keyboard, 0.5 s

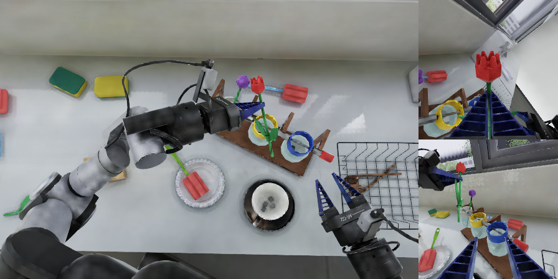R 283 758 113, -38 9 92, 92 11 37, 45. L 119 685 279, 92 16 37, 36 -74 -57, 5. Camera 1002, 0 96 27, 100 0 0

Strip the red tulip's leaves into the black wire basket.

R> a50 r15 w21 i6 q2 j6 L> d47 r26 s7 i13 e5 j7 x5
